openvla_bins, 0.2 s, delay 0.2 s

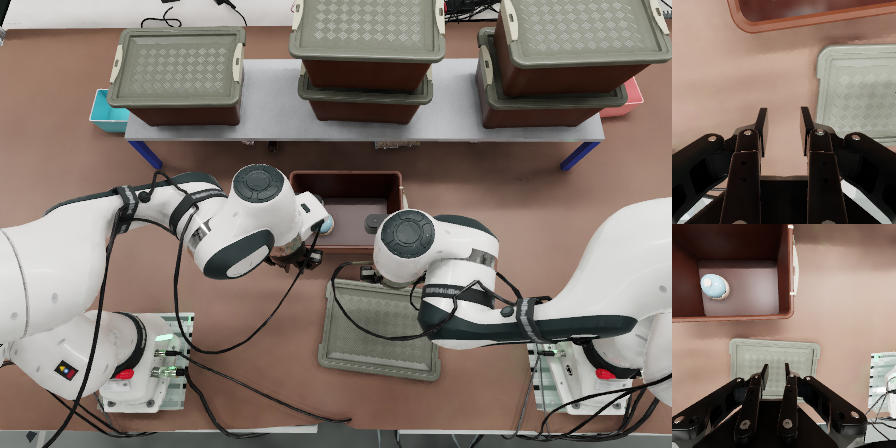R 122 124 868, 7 31 95, 100 2 -8, 30. L -90 95 870, 5 44 90, 99 11 -11, 29. Camera 1036, -3 -32 -95

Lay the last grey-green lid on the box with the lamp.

145 147 140 127 129 129 87 137 149 139 133 126 128 79
